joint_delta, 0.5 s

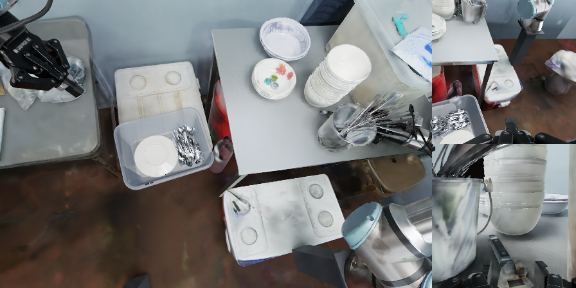R joints 24 -55 118 -95 -28 29, 486 -585 16, 64 72 -25, 75 -66 0, 56. L joints 79 -66 71 -73 -127 -78, 561 264 284, -41 -53 -74, -90 33 26, 0. Camera 259 88 701, 31 -18 -93, -22 -97 11

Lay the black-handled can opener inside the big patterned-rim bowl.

R501497503489499507460 L500500500500500500499
